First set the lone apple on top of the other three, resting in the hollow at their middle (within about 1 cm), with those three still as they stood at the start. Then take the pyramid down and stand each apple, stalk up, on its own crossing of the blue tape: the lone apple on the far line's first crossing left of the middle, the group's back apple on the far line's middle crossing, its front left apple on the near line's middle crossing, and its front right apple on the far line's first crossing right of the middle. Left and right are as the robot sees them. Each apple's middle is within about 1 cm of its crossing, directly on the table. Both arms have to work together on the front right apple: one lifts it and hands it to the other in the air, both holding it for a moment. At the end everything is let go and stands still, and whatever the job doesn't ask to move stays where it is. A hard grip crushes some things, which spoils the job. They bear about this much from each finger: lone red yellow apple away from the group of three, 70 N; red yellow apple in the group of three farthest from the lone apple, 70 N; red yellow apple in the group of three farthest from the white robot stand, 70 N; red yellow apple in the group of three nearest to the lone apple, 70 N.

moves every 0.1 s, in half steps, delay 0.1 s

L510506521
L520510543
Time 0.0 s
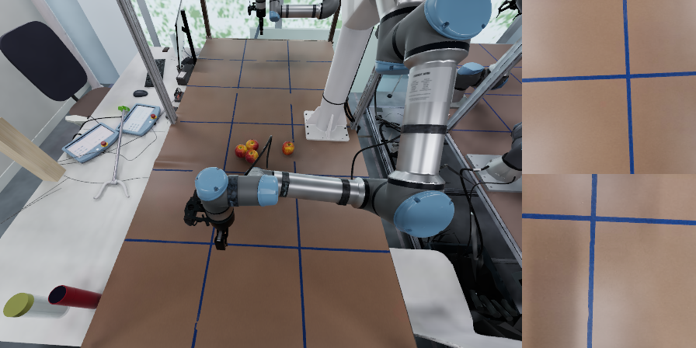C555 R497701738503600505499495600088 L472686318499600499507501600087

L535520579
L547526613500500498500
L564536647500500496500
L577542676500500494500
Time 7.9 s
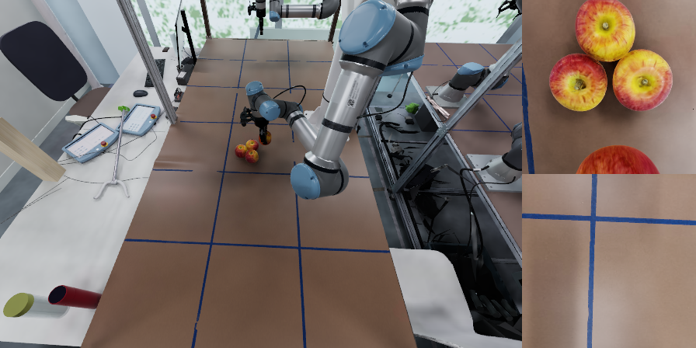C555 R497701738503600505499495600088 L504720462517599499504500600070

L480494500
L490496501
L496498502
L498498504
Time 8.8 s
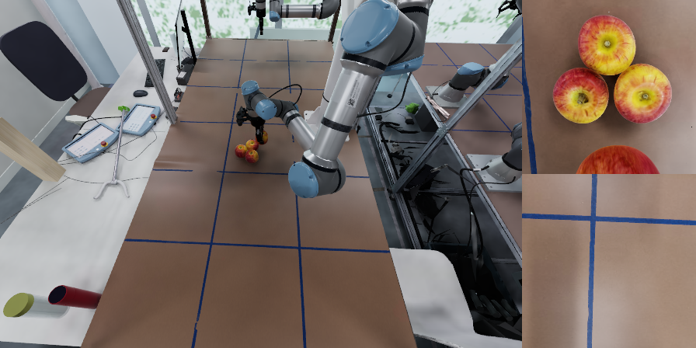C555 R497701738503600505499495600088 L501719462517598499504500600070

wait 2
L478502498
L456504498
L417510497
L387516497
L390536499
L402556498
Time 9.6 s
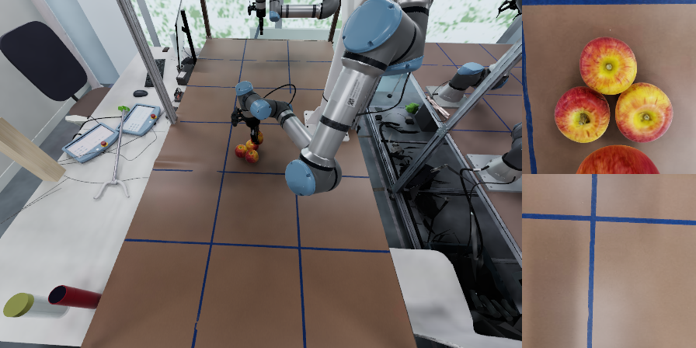C555 R497701738503600505499495600088 L491721462517598499504500600070

L432560500
L458558499
L476546500
L488534499
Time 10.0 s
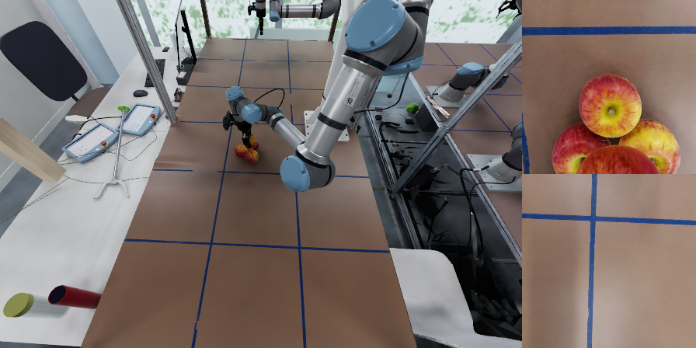C555 R497701738503600505499495600088 L483728462517598499504500600070

L496524500
L500518502
L502512502500500500517
L502508502500500500517
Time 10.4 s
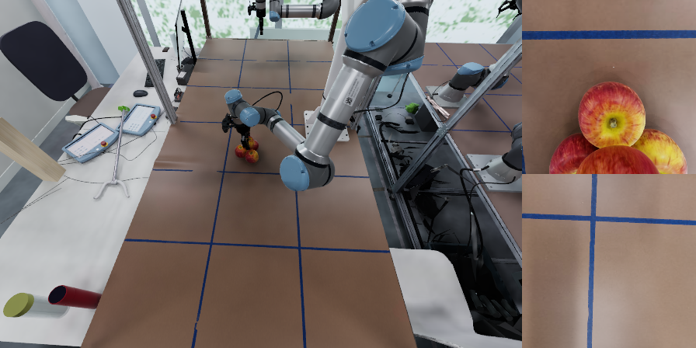C555 R497701738503600505499495600088 L482730461517598499504500600070

L502504502500500500517
L502502502500500500517
L502502502500500500517
hold
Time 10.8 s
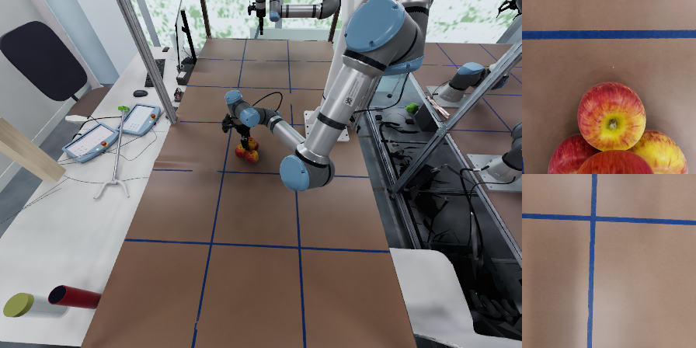C555 R497701738503600505499495600088 L482730461517598499504500600087

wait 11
L500482498
L500462500
L500436500
L498414500
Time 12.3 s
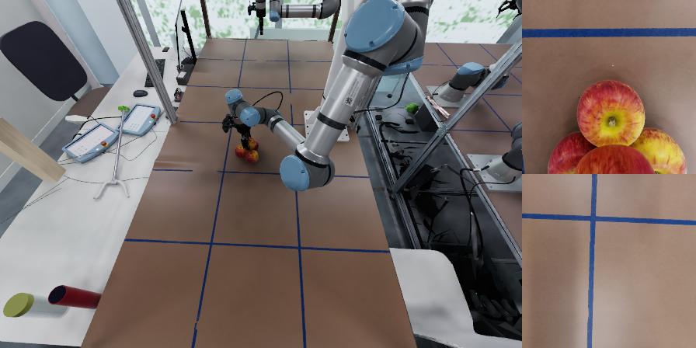C555 R497701738503600505499495600088 L483728461518598499504500600087

L498412500
L498416500
L498440500
L498460500
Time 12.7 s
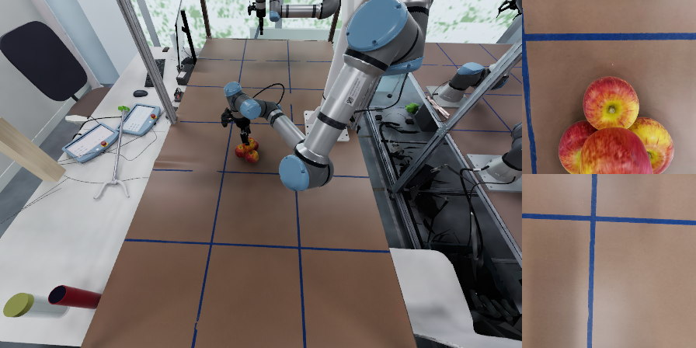C555 R497701738503600505499495600088 L483719461518598499504500600087

L498476502
L498486502
L498492502
L500496502
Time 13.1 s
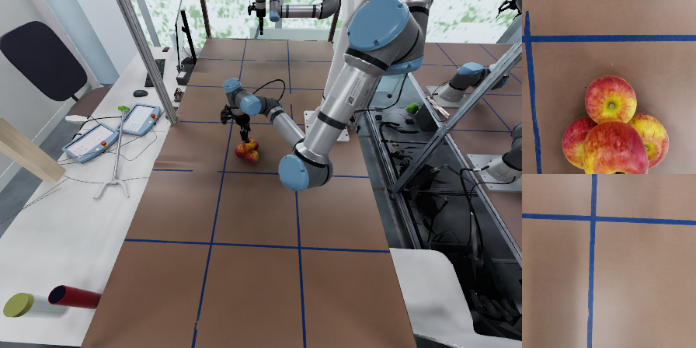C555 R497701738503600505499495600088 L482716462518598499504500600087

L500498500
hold
hold
hold
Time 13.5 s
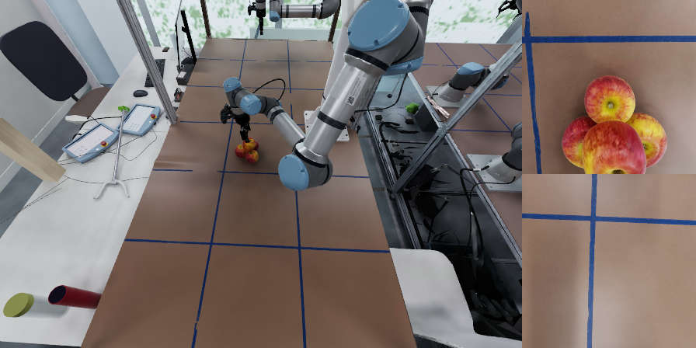C555 R497701738503600505499495600088 L482715462517598500504500600087

hold
L502524498
L502548498
L504576498
L506598500
L504592500
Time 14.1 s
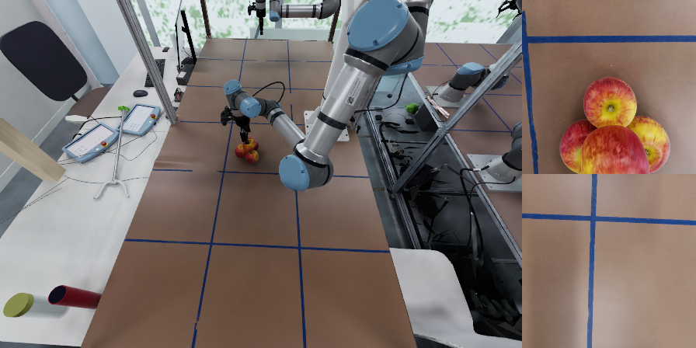C555 R497701738503600505499495600088 L482721462517599500504500600087

L504582500
L504558500
L504538500
L504522500
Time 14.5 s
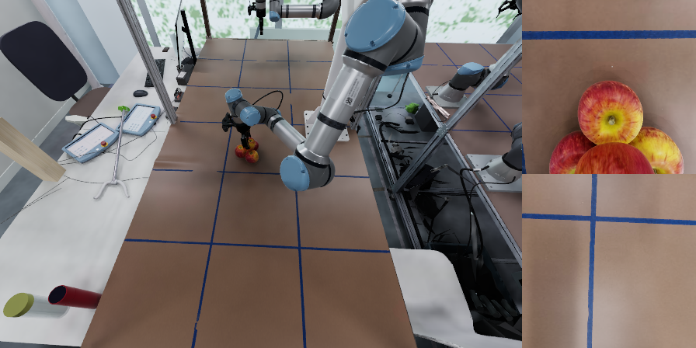C555 R497701738503600505499495600088 L482730462517599500504500600087

L502512500
L502506500498500498460
L502502500500500500460
L500498500500500500460
